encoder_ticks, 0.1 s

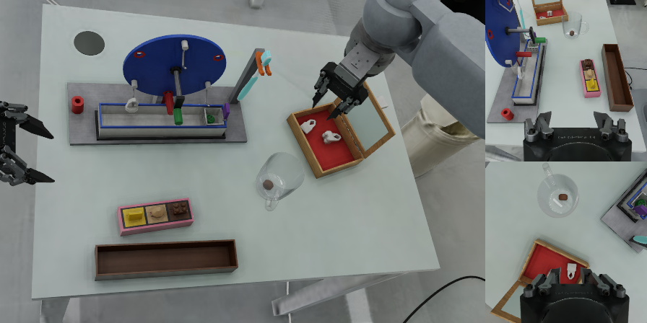R joints 23 59 -73 61 -3 15 -79, 613 -270 139, 3 -8 -100, 73 68 -3, 33. L joints 1 -26 47 -80 -34 9 69, 501 220 150, 3 -65 -76, -100 -4 -1, 72. Camera 161 195 880, 40 -33 -86, -13 -94 31
2309,2720,1220,2737,2018,2218,1152,33,2064,1747,2587,1139,1664,2155,2828,72

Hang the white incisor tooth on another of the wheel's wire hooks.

2260,2751,1195,2602,2041,2266,1216,33,2064,1747,2587,1139,1664,2155,2828,72
